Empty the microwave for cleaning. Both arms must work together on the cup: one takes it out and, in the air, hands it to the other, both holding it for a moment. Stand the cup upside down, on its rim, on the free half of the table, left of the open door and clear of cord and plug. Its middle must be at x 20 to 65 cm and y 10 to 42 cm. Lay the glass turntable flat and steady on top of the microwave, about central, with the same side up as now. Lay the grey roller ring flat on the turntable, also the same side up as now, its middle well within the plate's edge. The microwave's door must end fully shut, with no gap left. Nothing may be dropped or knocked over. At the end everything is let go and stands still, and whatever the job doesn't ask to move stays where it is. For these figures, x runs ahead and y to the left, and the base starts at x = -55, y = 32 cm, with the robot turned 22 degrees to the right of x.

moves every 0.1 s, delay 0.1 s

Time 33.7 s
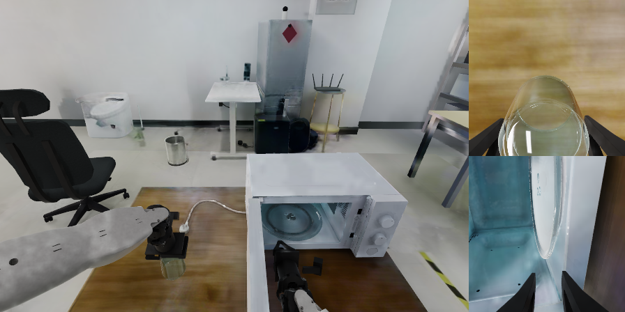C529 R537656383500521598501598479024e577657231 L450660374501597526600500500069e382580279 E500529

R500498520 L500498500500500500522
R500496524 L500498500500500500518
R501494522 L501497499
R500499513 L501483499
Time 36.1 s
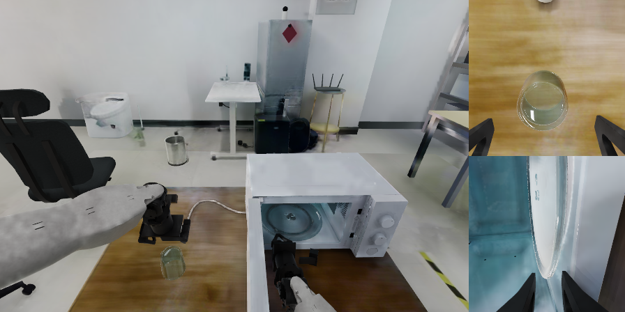C529 R537658392500521598501598479024e575656237 L450643374500596526600500500089e380573279 E500529

L500498500
L501498500
L501498500
L501498500
L500498500
L500498500
L500498500
L500498500
L500498500
R512498496 L511495490506505497491
R523498493 L521492480511511494491
R532500494 L525493470513514492484
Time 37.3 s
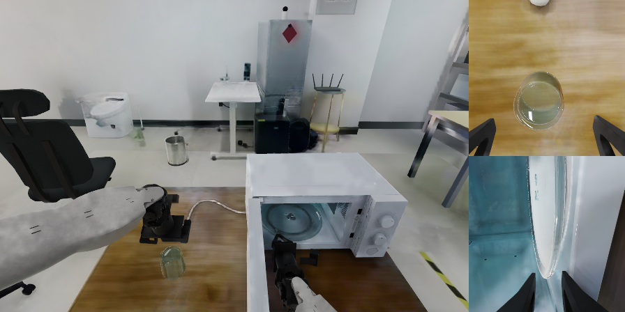C529 R539658391499520598500598480024e577656236 L456641371507594534600496491080e377573276 E500529

R535500497 L520495471513512493490
R528499502 L520495472513512494485
R521499505 L522493472513512493491
R512497509e499497506 L524492471512513493485
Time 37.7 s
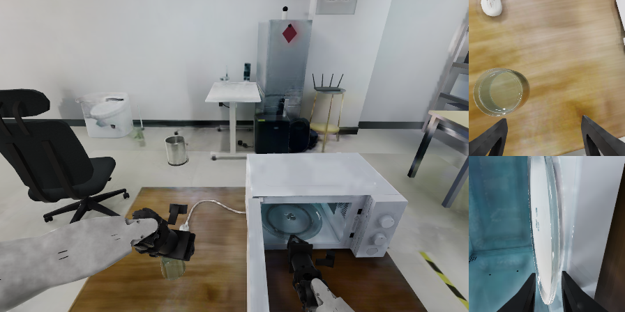C529 R551658392500520598500598480023e582656235 L465638361523584549595490472060e371574266 E500529

R505495513e495497510 L523493471512513493491
R501494511 L523494472513512493485e489507475
R499491509 L523495471513512493491e491508475
R499491509 L525497468513513493485
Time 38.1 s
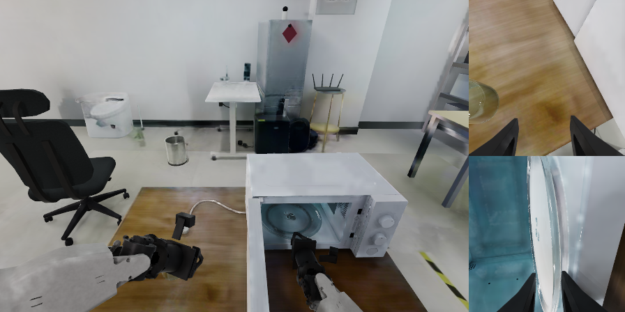C529 R553658395500522598500598478023e581655237 L475634352540570559588489453040e367576258 E500529

R499491512 L525496467512514493491
R499491510 L523494471512513493485
R499491506 L523492473513513493491
R499493502 L522493475512512494485
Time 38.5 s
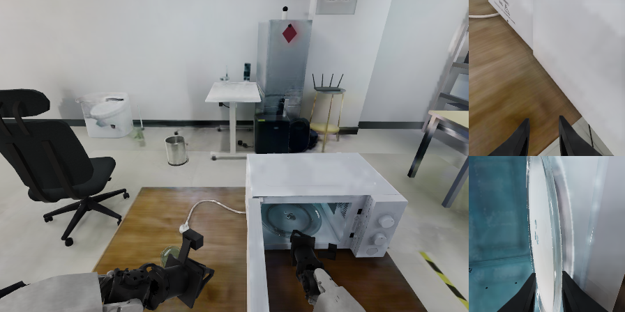C529 R553658397500523597500597477023e581655239 L486631341558553562576493435020e365578251 E500529

R498493502 L518496477509510495491e498508488
R499493502 L514496482507508495495e499509490
R500494501 L508500487504504497500
R500495501501500500477 L507502488503504498490
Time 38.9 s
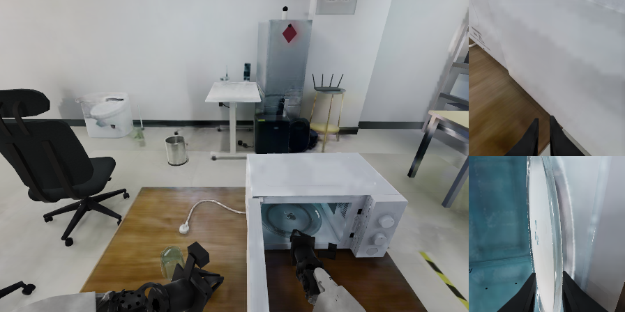C529 R553658397500523597500597477023e581655240 L492629334568542560567496426010e364580248 E500529

R499495501501500500477 L507499490503504498490
R500495501501500500490 L508496492504504498500
R500500499499500499494 L506497492503503498500
R501501499498501499494 L506498492503503498500
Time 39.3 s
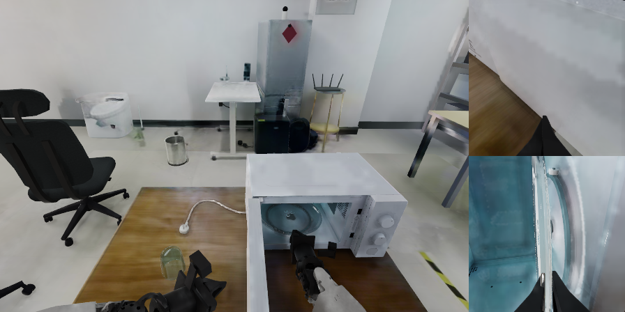C529 R552656398500520598500598480007e581655240 L495629331571538559564498423000e364581247 E500529

R501501499498501500494 L506498492502503498500
L506498493502504499500
L506498493503504499500
R501502499 L504498496
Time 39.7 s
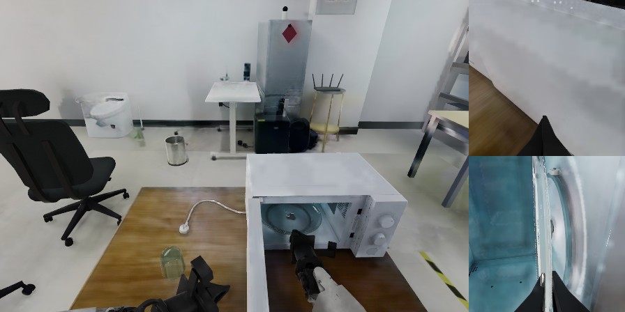C529 R552656398500521598500598479006e581655240 L497628329574535557561500421000e364581247 E500529

R501502499 L502500497
L502499498
L502499498
L502499498
L502499498
L502499498
L501499499
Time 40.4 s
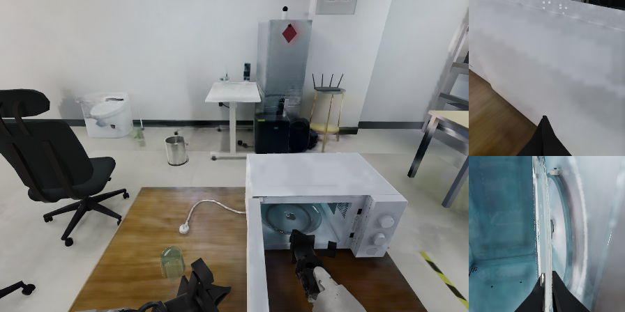C529 R552656398500521598500598479006e581655240 L497628329575534557560501420000e364582247 E500529

L501498500
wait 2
R500498500
R500498500
hold
R498490497508500500494 L500498500
R496482494516500500494
R495479481517500500495 L500498500
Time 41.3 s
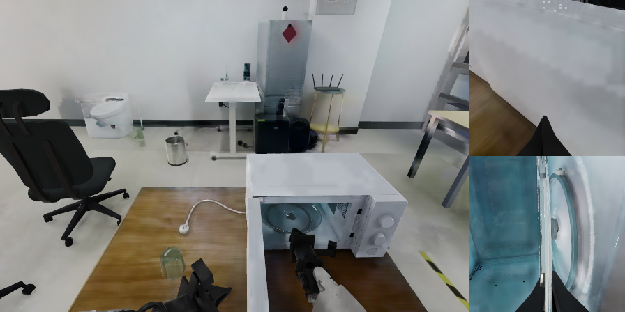C529 R552654398500516599500599484005e581655239 L497628328575534557560501420000e364582247 E500529

R495479470514500499500 L500498500
R496476478511500499500 L500498500
R498474478508499499500 L500498500
R502469473507500500496 L500498500
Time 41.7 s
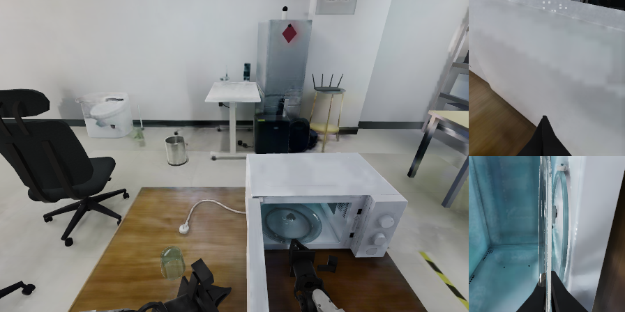C529 R549656387499509600500600491005e581657227 L497628328575534557560501420000e364582247 E500529

R503466465508500499496e502501466 L500498500
R503471476508501499496e498500476
R501472477508501500496
R499468472508500500496
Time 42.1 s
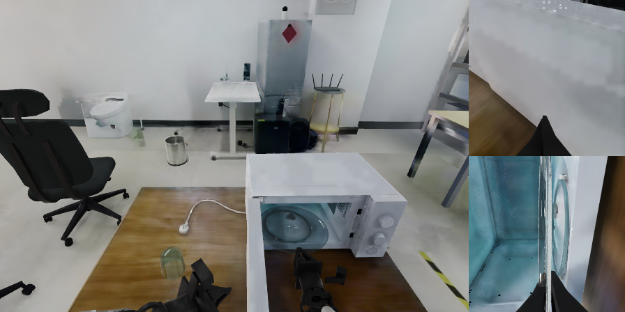C529 R550654375500510599500599490005e583657216 L497628328575534557560501420000e364582247 E500529

R499463465509499500496
R499469476508499499496
R501472476507500499496 L500498500
R503469472507500499496e501496472
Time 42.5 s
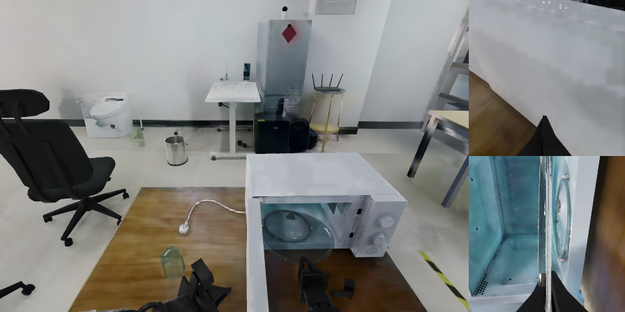C529 R551651365500509600500600491005e585657208 L497628328575534557560501420000e364582247 E500529

R503463464509500499496e501494465
R503468476509500500496
R505471477508500500496
R508468473508500500496
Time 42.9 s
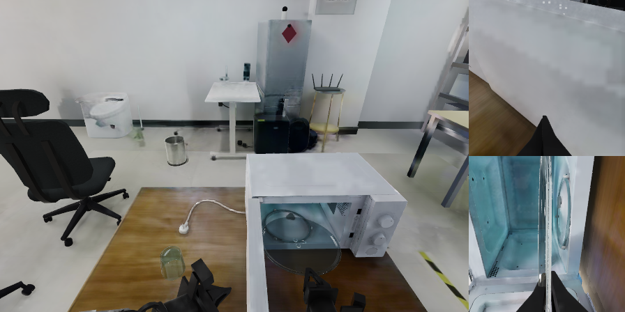C529 R551648353499509600499600491005e586655195 L497628328575534557560501420000e364582247 E500529

R510463465508500499496 L500498500
R507469477508500499496
R507470477508501499496e502491476 L500498500
R509467473508501499496e501489471 L500498500
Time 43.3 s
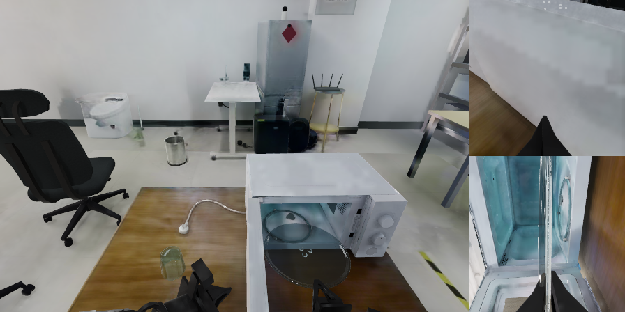C529 R553644343498509600500600491005e589652186 L497628328575534557560501420000e364582247 E500529

R510462465509501499496
R505469476508500500496
R507459474508500499496
R512446467508500499496
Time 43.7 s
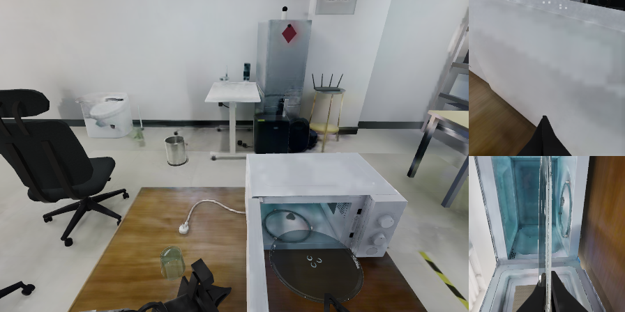C529 R556640331499511599499599489005e591648174 L497628328575534557560501420000e364582247 E500529

R512426470511500499496
R510420481511500499496e503493491
R507418496510500499496e497505512
R507414503511501499496
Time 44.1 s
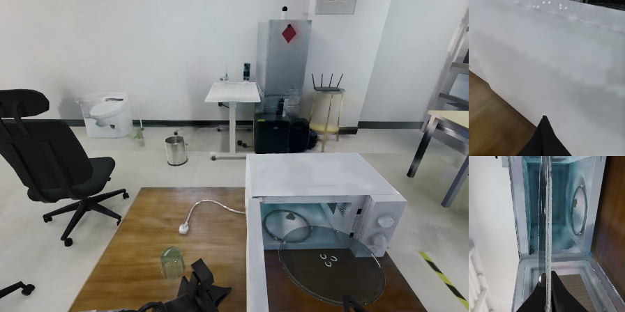C529 R560623323499509600500600491005e594645170 L497628328575534557560501420000e364582247 E500529

R504422522512500500496
R505430539513500499496
R505450546511501499496e489521569
R503464548509501500496e487517564
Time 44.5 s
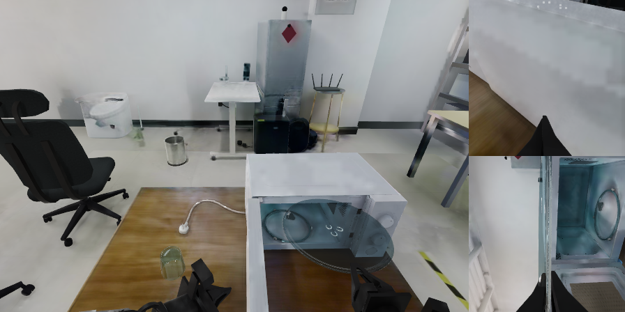C529 R561606331499506600500600494005e593651184 L497628328575534557560501420000e364582247 E500529

R502471548508501500496e486513558
R502474532508500500496e491507539
R503475528509500500496
R503478530509501500496
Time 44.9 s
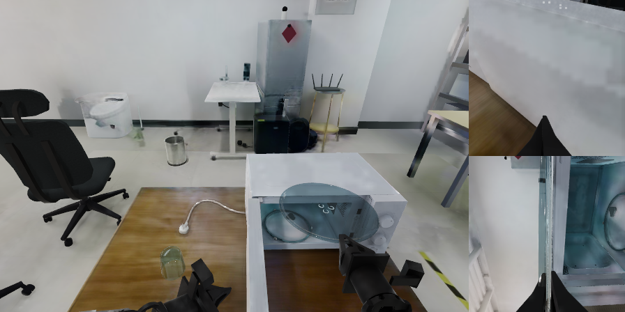C529 R561604346499505600500600495005e589656204 L497628328575534557560501420000e364582247 E500529

R502481539508501499496
R501476526508500499496 L500498500
R500477525508500500496 L500498500
R500478530508500500496
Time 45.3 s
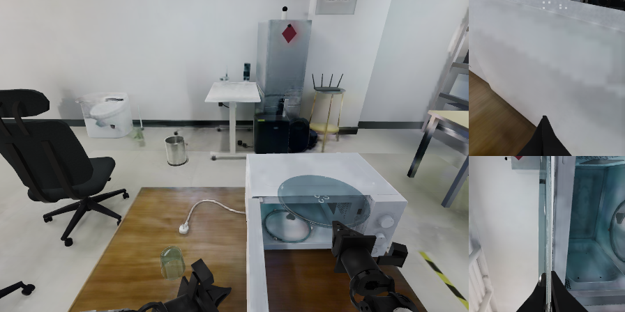C529 R561605358500505600500600495005e587657214 L497628328575534557560501420000e364582247 E500529

R501479538508500500496 L500498500
R500478526507500500496e490498526
R500479525507500500496e488498525 L500498500
R501481530507500500496 L500498500
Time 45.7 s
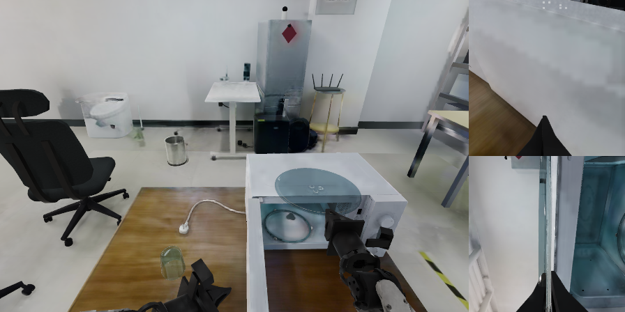C529 R561606369500505600500600495005e585657223 L497628328575534557560501420000e364582247 E500529

R502481535507500499496
R503480526507501500496 L500498501
R502485519506501500496
R501489516506500500496 L500498500
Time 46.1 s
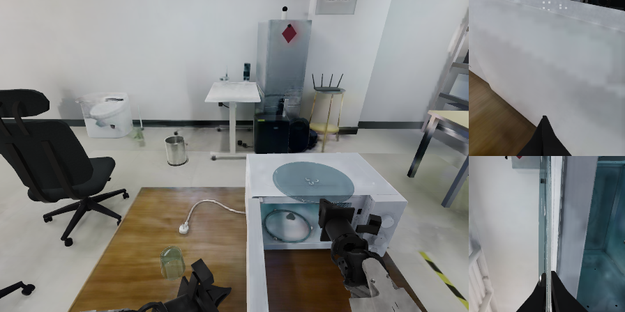C529 R562607380500504600500600496005e582656232 L497628328575534557560501420000e364582247 E500529

R501491515505500500496 L500498500
R501491512504500500496 L500498500
R500492510503500500496 L500498500
R500492507 L500498500
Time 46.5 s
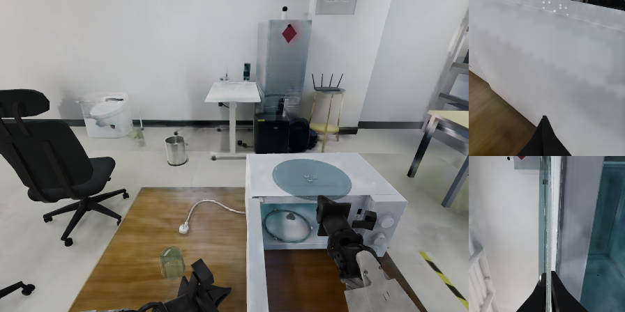C529 R562607385500502600501600498005e581656235 L497628328575534557560501420000e364582247 E500529

R500495504 L500498500
R500497501e494499499 L500498500
R499499500501500500496e493499498 L500498500
R499501500 L500498500
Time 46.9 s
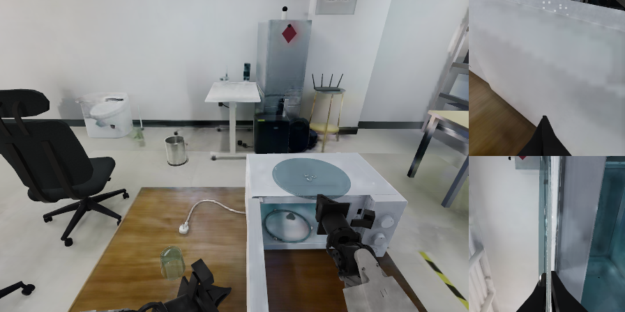C529 R562608386500502600501600498005e581656236 L497628328575534557560501420000e364582247 E500529

L500498500
R500497500 L500498500
R499496500 L500498500
R499495500 L500498500
R500496500 L500498500
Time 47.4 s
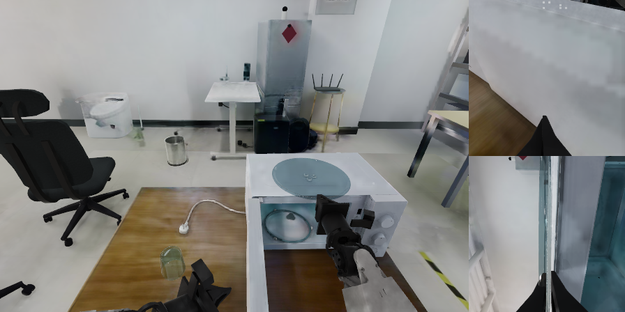C529 R562608386500501600501600499005e580656236 L497628328575534557560501420000e364582247 E500529

R500496500 L500498500
R500497500
R500497500 L500498500
R500498500
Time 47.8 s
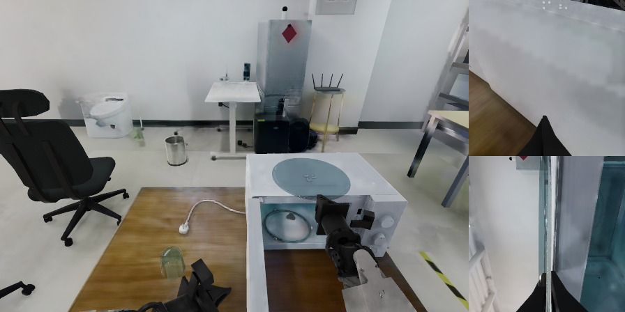C529 R562608386500501600500600499005e580656236 L497628328575534557560501420000e364582247 E500529

R499498500
hold
R500498500 L500498500
hold
L500498500
R500498500 L500498500
R500498500
R500498500500500500536
R500498500500500500536
R500498500500500500528
R501499500500500500508
L500498500
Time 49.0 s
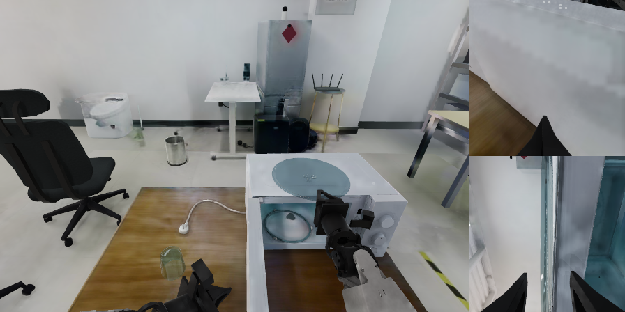C529 R562608386500501600501600499039e580656236 L497628328575534557560501420000e364582247 E500529

hold
R500498500
R500503501500500501527
R500508501500500500527 L500498500
R501511503499501500540
